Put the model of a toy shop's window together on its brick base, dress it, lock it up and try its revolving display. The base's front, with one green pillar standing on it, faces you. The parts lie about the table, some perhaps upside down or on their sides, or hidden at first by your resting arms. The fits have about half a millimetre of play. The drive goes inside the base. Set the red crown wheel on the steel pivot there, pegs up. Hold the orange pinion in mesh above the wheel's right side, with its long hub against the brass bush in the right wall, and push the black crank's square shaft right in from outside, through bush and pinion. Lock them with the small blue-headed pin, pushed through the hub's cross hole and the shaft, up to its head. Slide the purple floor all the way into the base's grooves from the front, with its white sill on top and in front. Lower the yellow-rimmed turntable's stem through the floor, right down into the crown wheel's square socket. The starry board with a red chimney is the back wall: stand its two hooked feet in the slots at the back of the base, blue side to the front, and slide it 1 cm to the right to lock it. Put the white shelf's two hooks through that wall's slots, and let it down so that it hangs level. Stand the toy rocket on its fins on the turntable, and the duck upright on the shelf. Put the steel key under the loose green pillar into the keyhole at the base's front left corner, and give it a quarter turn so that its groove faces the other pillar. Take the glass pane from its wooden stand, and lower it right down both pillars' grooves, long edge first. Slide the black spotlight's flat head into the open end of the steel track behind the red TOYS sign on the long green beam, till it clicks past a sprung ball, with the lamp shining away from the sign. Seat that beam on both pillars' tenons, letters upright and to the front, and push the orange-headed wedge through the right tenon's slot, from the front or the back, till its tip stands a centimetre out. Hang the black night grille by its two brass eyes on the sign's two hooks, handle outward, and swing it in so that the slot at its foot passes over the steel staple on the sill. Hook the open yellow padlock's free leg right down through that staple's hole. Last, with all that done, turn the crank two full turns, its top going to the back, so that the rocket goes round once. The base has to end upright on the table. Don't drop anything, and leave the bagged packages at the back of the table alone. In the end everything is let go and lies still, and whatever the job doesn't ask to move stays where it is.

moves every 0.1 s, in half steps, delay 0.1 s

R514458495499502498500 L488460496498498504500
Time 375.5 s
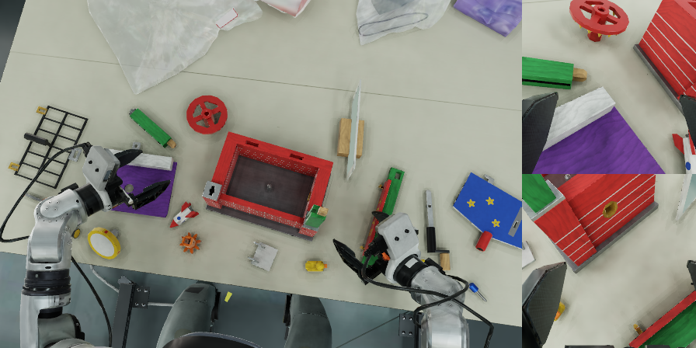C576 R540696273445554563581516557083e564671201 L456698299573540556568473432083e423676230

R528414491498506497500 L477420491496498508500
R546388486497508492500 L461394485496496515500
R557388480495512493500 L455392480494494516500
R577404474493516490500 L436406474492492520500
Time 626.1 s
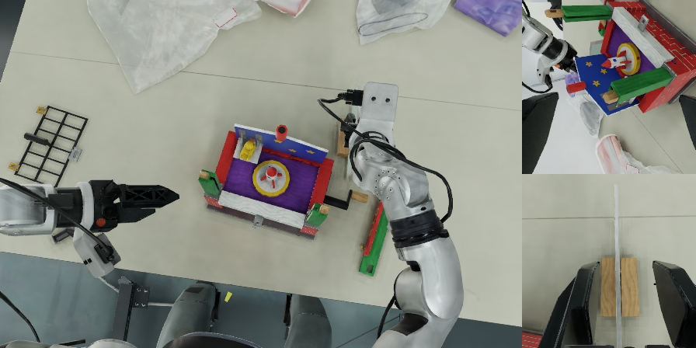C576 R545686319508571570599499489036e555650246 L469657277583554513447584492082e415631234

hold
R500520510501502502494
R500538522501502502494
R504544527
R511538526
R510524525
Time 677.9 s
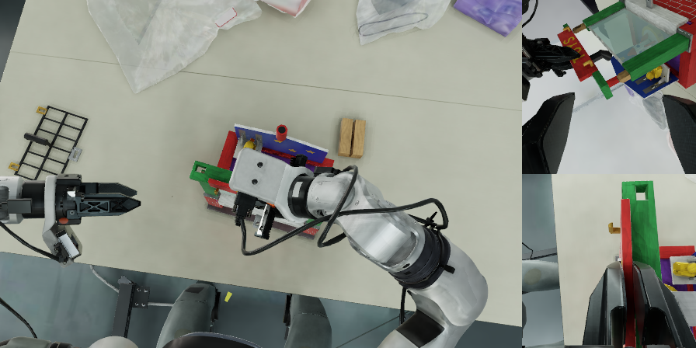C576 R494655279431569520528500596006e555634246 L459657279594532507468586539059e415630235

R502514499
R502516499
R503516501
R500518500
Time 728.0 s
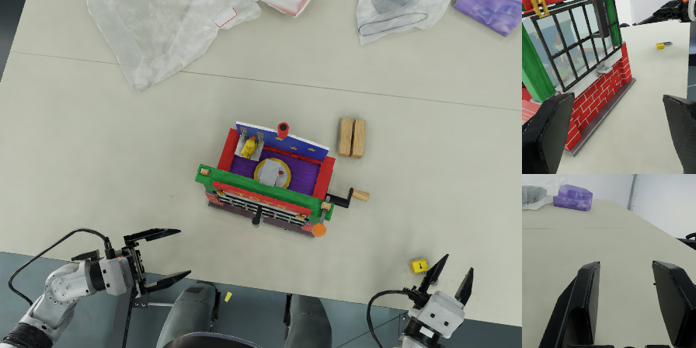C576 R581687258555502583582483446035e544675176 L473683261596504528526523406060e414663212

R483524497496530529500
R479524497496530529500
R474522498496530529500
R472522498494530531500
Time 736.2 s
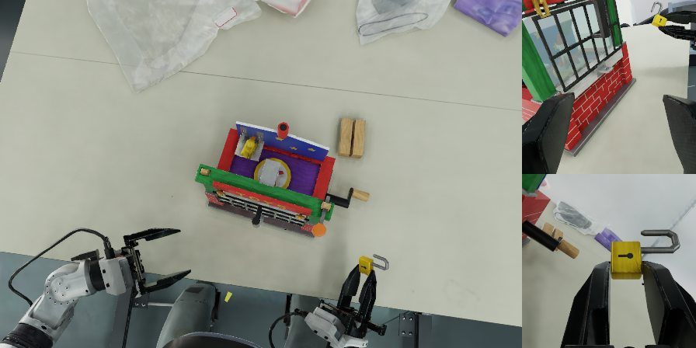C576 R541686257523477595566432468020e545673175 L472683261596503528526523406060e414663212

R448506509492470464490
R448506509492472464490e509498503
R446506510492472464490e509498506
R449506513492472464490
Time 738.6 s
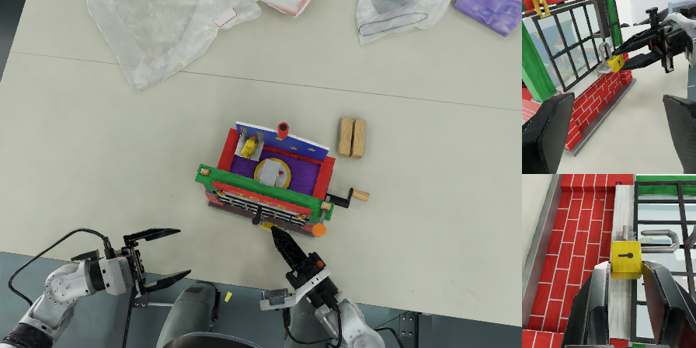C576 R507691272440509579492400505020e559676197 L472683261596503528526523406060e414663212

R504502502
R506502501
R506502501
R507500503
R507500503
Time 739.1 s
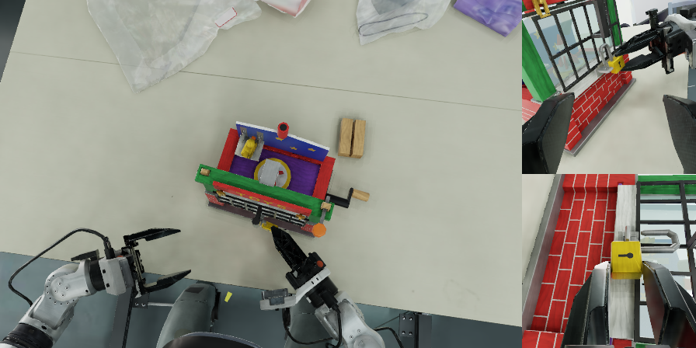C576 R507691272440509580493400506020e559676197 L472683261596503528526523406060e414663212

R504500502
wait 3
R500502500
R502504499499498498490
R502510499
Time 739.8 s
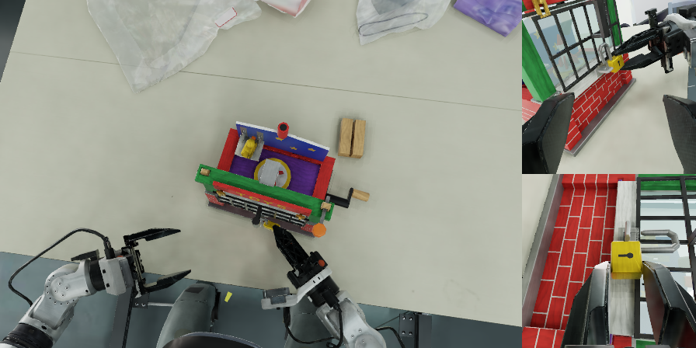C576 R507691273440509580492400506021e559676197 L472683261596503528526523406060e414663212

R500512500
R500512500499500498490
R497510499
R496510498498498497490
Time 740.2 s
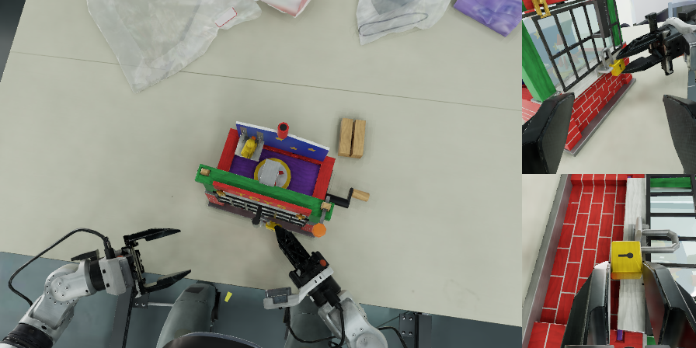C576 R508693273440511579492401507021e560676197 L472683261596503528526523406060e414663212

R497514499497500495490
R499516498495500493490
R502518499494500492490
R502512499497500492490
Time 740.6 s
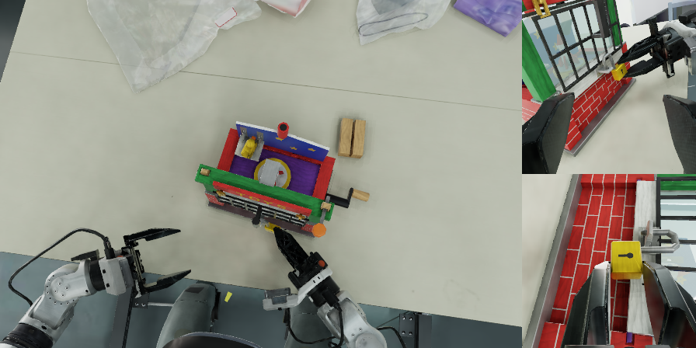C576 R508695272440515579489401510021e560676198 L472683261596503528526523406060e414663212

R502512499497500492490
R502514499496500491490
R502514496494500492490
R502508499497500495490
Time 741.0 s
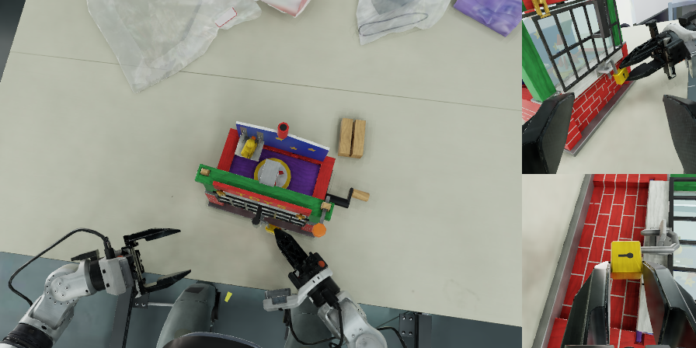C576 R508697272441519578485402512021e560675198 L472683261596503528526523406060e414663212

hold
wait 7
R500500500
hold
hold
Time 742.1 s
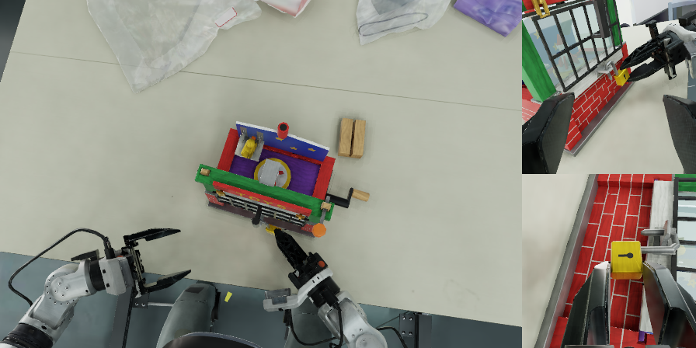C576 R508697272441519578484402512021e560675198 L472683261596503528526523406060e414663212

hold
hold
R500500500500500500516
R500500500501500502516
R500500500501500502514
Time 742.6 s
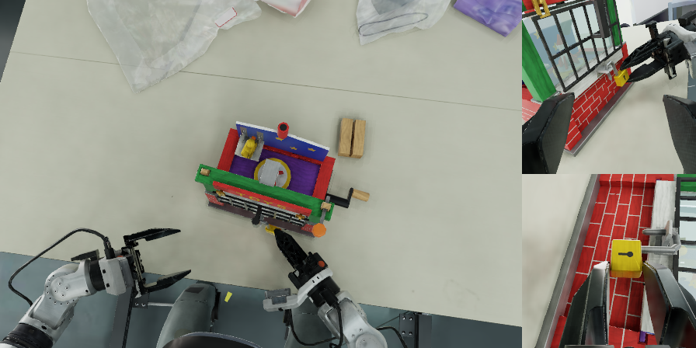C576 R508698272441521578483402513028e560675198 L472683261596503528526523406060e414663212

R497496499
R496496498
hold
hold
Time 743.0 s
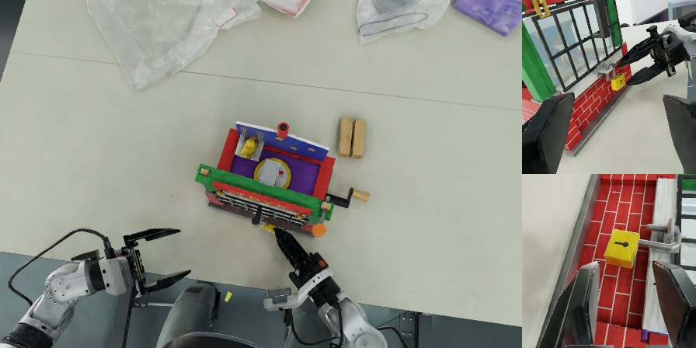C576 R509698272441520579484402513035e560675198 L472683261596503528526523406060e414663212

hold
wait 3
R508496487
R519492475
R526486468
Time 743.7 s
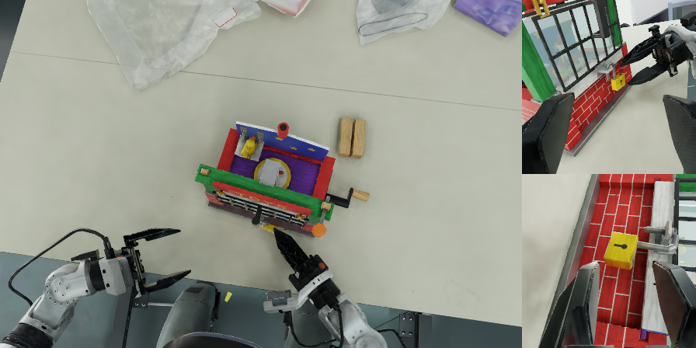C576 R509698270441520578484402513035e560674196 L472683261596503528526523406060e414663212

R530482470
R528476471
R529472475
R534478489495502503500
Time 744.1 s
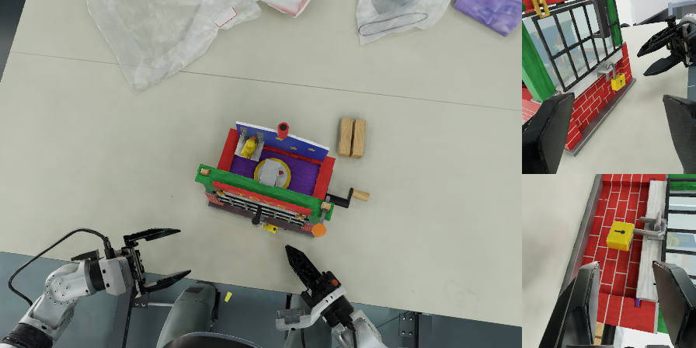C576 R514696264441521578484402513035e564668192 L472683261596503528526523406060e414663212

R541486503489504505500
R560494513475508510500
R578498515466512511500
R587498518459514511500
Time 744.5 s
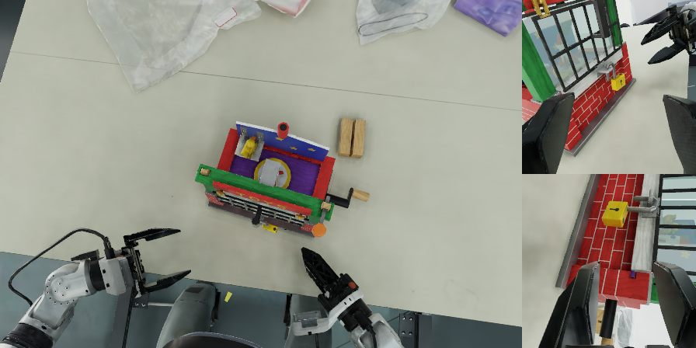C576 R523694263442528576487404526035e568658192 L472683261596503528526523406060e414663212

R585494522460514513500
R579494523459514514500
R575492524459514514500
R569492526460516513500
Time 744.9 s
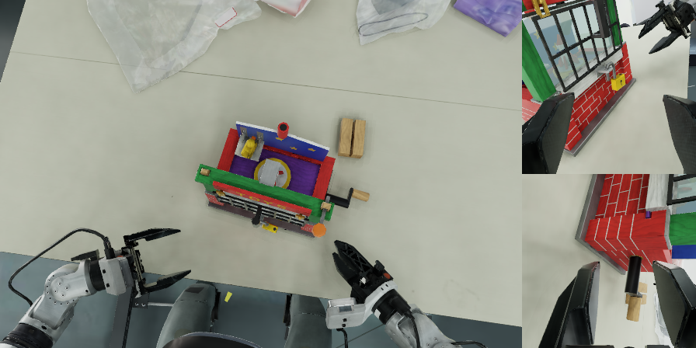C576 R535694265444543570496413550035e572648196 L472683261596503528526523406060e414663212

R566492525460516513500
R561492526460516513500
R557494524459514511500
R552494523459514511500
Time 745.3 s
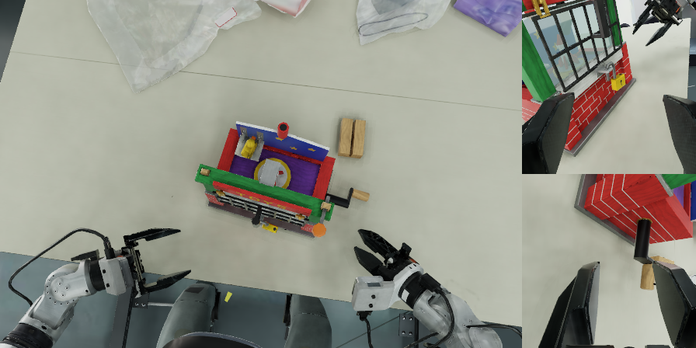C576 R543694268444554563504426567035e573645200 L472683261596503528526523406060e414663212

R547494523459516511500
R540496523457516512500
R539496525456518511500
R534496525456518511500
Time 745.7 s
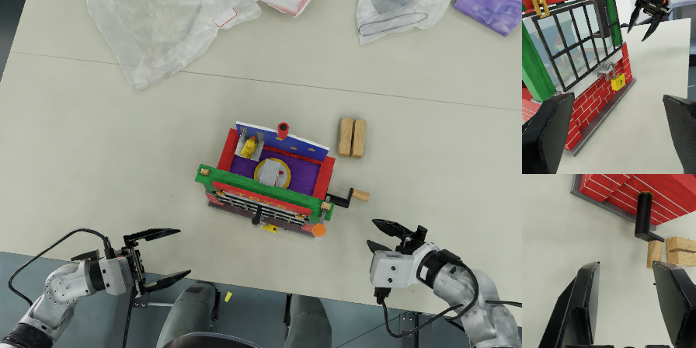C576 R548693272443566550513447584035e573647206 L472683261596503528526523406060e414663212

R530496523456518511500
R523496523459518511500
R519496521462516509500
R517494518471514508500
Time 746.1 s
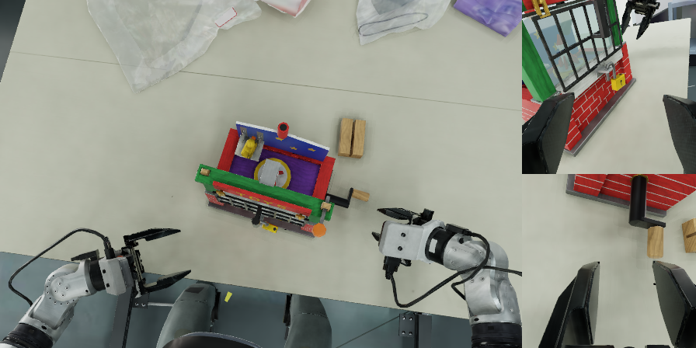C576 R550693275442572538519467593035e573650212 L472683261596503528526523406060e414663212

R514494517476514507500
R510492518477512506500
R505488521477512506500
R508490519482512505500
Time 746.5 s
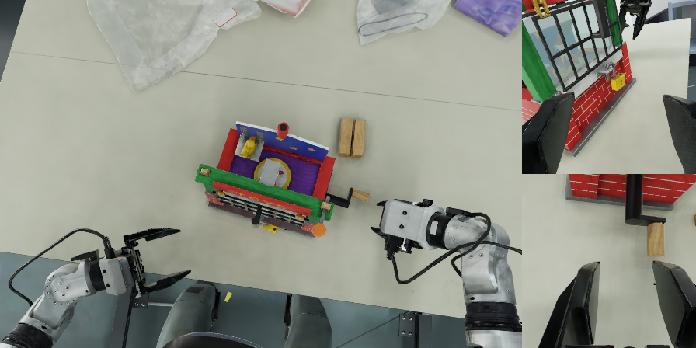C576 R549693277440575527524485596035e571652218 L472683261596503528526523406060e414663212

R512492511489510502500
R513492508496508501500
R511488509
R510486510
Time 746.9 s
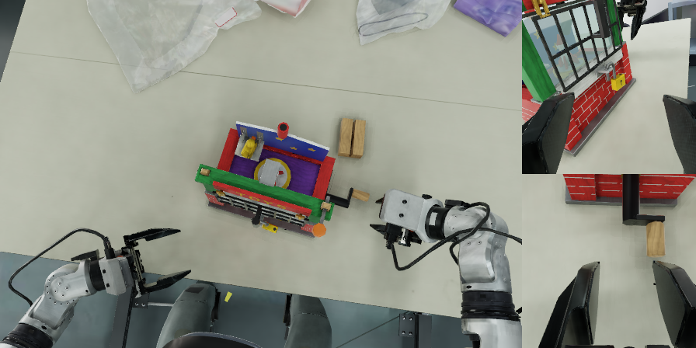C576 R550694278440577524527492596035e571652221 L472683261596503528526523406060e414663212

R510486510
R510484510
R508486509
R505490507
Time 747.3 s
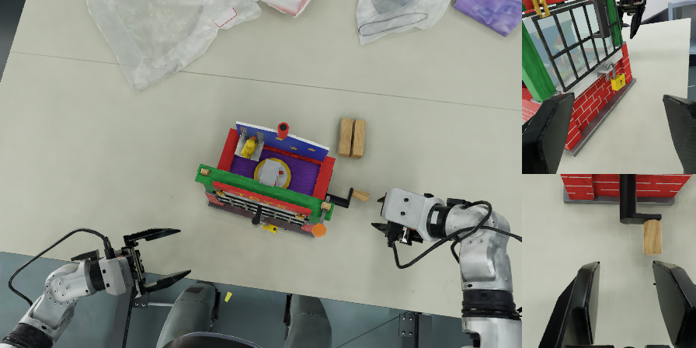C576 R550694278441577524528492596035e571652221 L472683261596503528526523406060e414663212

R502494503
R501496502
hold
hold
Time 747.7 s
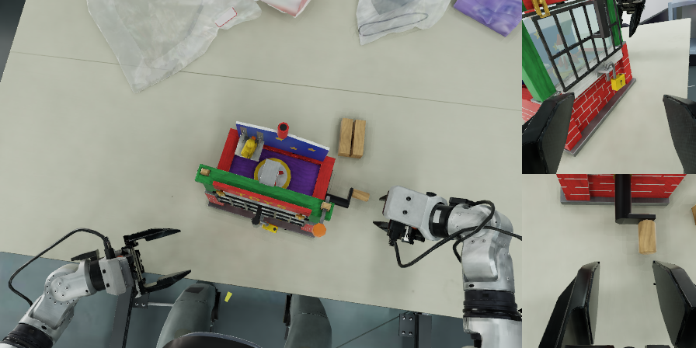C576 R551693279441576525529491595035e570652222 L472683261596503528526523406060e414663212

hold
R494512516
R488526532
R492528527
R495534521
R494532519
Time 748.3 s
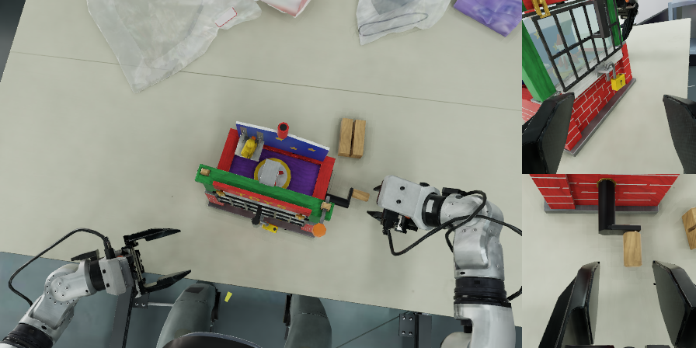C576 R549695283440575527530490595036e569654226 L472683261596503528526523406060e414663212

R487532521
R495524511
R493522505
R489520502
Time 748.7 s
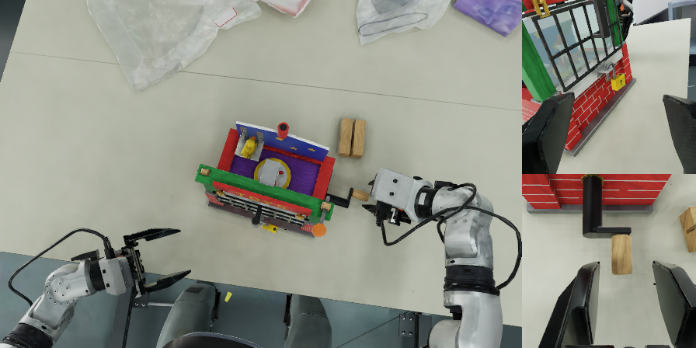C576 R548699287441576527530490595036e567657229 L472683261596503528526523406060e414663212

R485520503
R487520502
R487520502
R487520502
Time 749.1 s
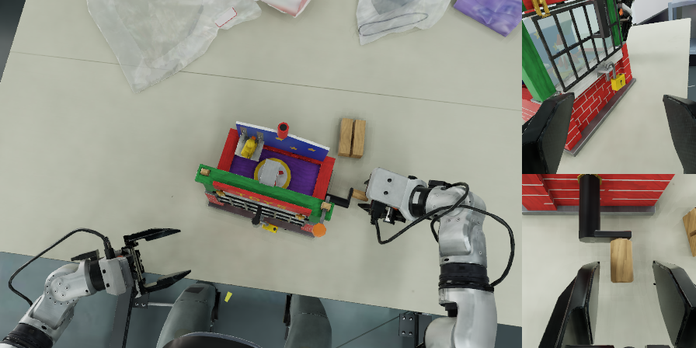C576 R546701288440576527530490595036e566658230 L472683261596503528526523406060e414663212

R488520501
R492514498
R493510497
R495508496499496498495
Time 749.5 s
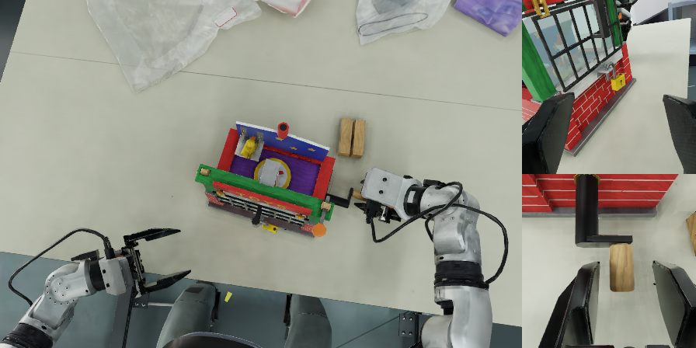C576 R545702288441576527530490595036e565658231 L472683261596503528526523406060e414663212

R495508496499496498495
R495508496499496498495
R495508496499496498495
R495506496499498498495
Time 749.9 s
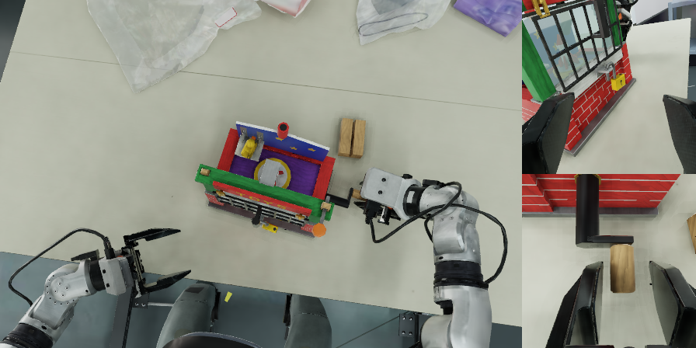C576 R545703288441576526529490595030e565659231 L472683261596503528526523406060e414663212

R496504498500498500495
R497502499500498500495
R502502499500500500495
R502500499500500500495
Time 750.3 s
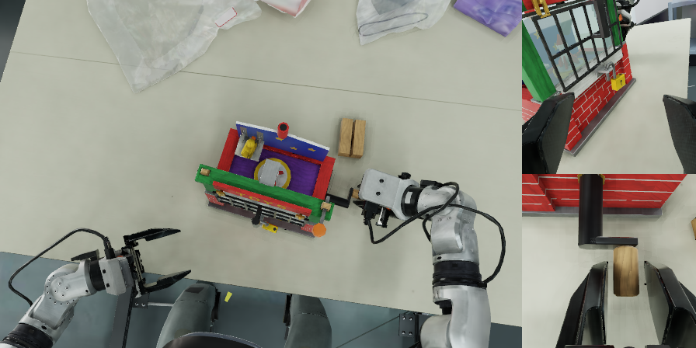C576 R544703288441576526529490595023e565659231 L472683261596503528526523406060e414663212

R500498500500500500495
R500498500500500500495
R500500500500500500495
R500500500500500500495
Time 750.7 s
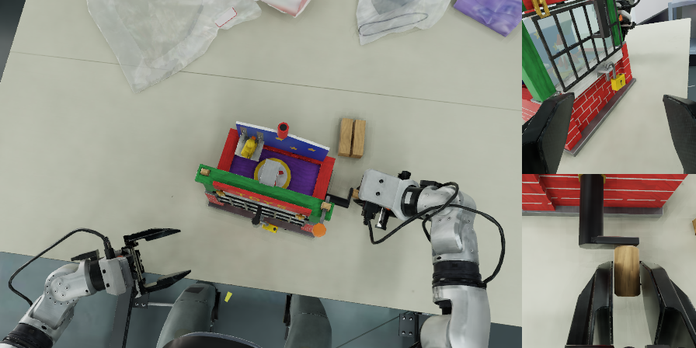C576 R544703288441576525528490595016e565659231 L472683261596503528526523406060e414663212

R501500502500500500495
R500500500500500500495
R501500502500500500495
R498498501500500500509
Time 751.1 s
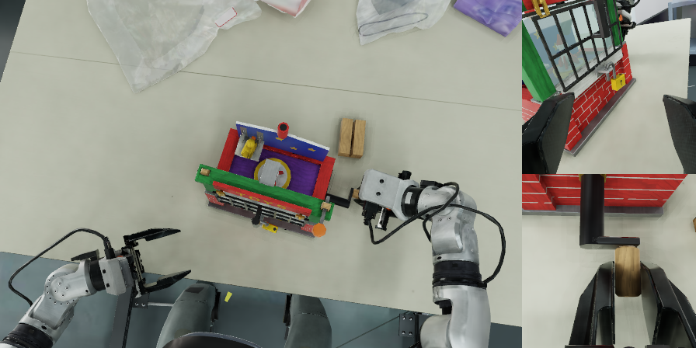C576 R544704288441576525528490595015e565659231 L472683261596503528526523406060e414663212

hold
hold
hold
hold
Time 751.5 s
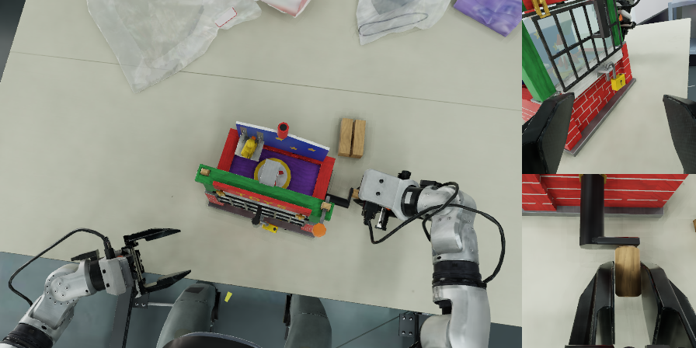C576 R544703288441576525528491595015e565659231 L472683261596503528526523406060e414663212

R499508498
R499516496
R499524491
R495526486
R494524480
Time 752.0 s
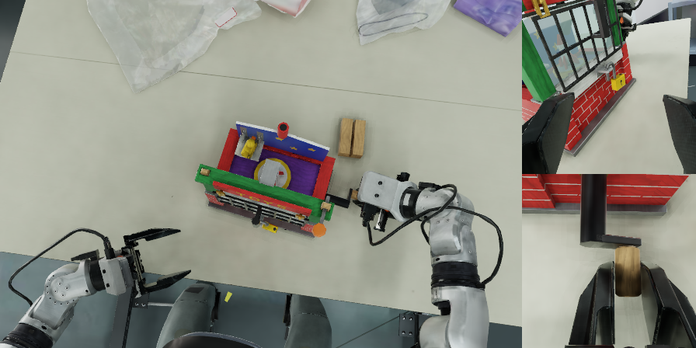C576 R544705287441576526529490595015e565660230 L472683261596503528526523406060e414663212

R493520476
R492510474
R492504474
R493498476
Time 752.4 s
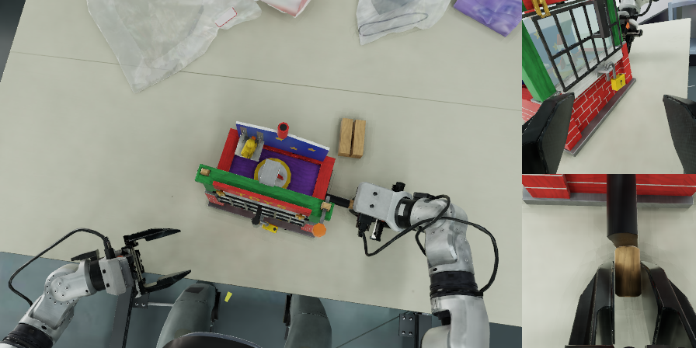C576 R543709283441577525528490596015e566661226 L472683261596503528526523406060e414663212

R493494476
R493488478
R494482480
R494478485
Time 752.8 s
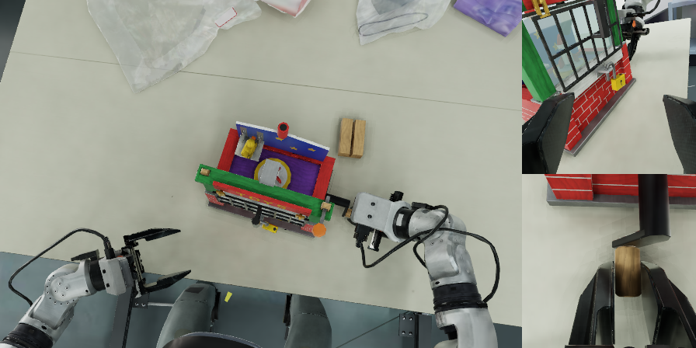C576 R542708279441577525528490596015e568660223 L472683261596503528526523406060e414663212

R495476486
R497474492
R498472497
R499472503
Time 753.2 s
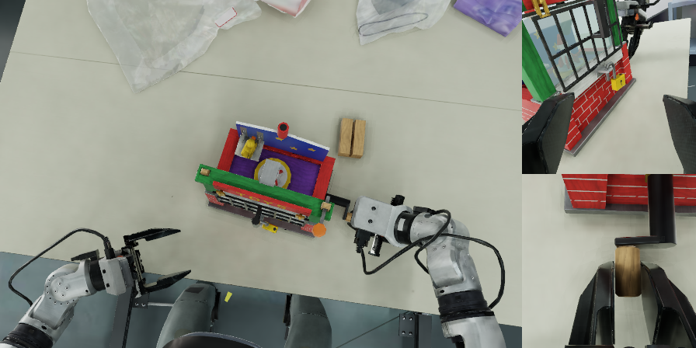C576 R541704277441577525528490596015e570657221 L472683261596503528526523406060e414663212

R503472508
R505474514
R507476517
R507480522
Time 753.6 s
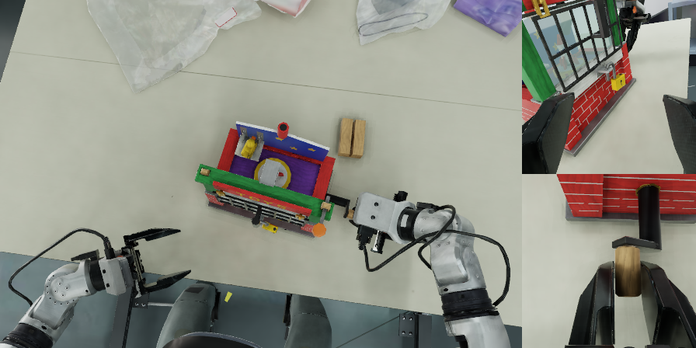C576 R542699279441577525527490596015e570656222 L472683261596503528526523406060e414663212

R507488522
R509494523
R509500523
R509506523
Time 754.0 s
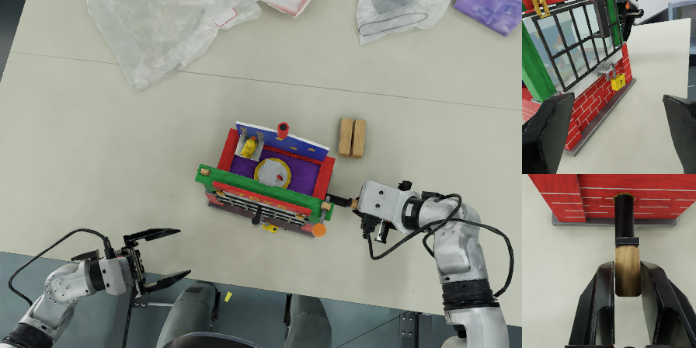C576 R543698282441576525528491595015e569656225 L472683261596503528526523406060e414663212

R509510523
R509516520
R507518517
R506522513
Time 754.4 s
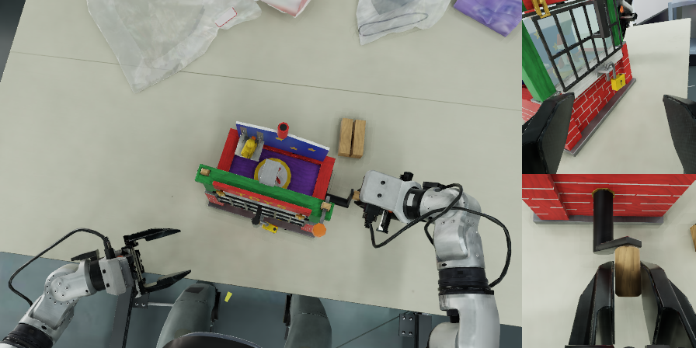C576 R544699286441576525528491595015e567657229 L472683261596503528526523406060e414663212

R506524508
R502526503
R502528499
R500528493
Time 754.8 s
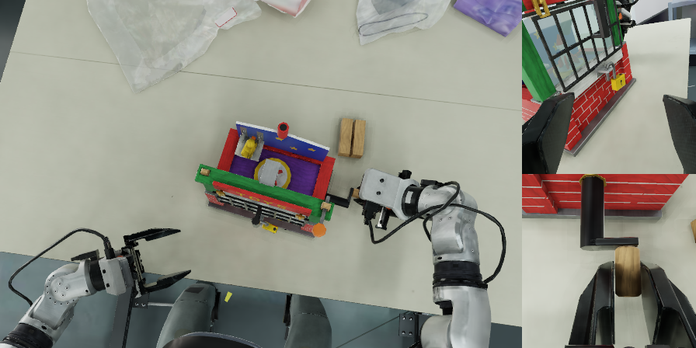C576 R544703288440576525528490595015e565659231 L472683261596503528526523406060e414663212

R497528488
R496524483
R493522478
R493514476
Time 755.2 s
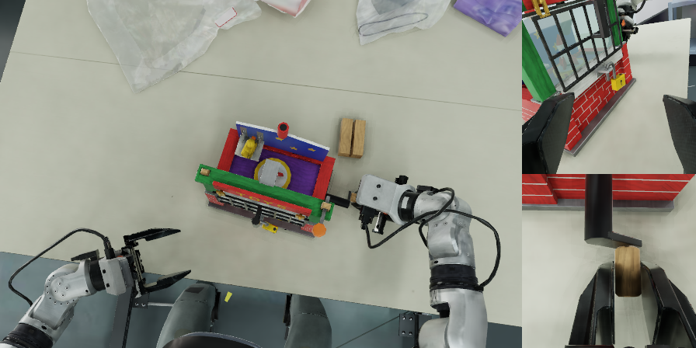C576 R544708286441576526529490595015e565661229 L472683261596503528526523406060e414663212

R492508474
R492502474
R492496474
R493490476
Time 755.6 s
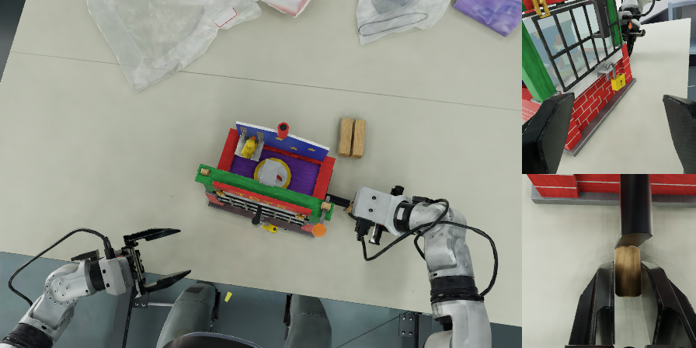C576 R543709282441577525528490596015e567661225 L472683261596503528526523406060e414663212

R493486478
R493480483
R495478486
R496474491
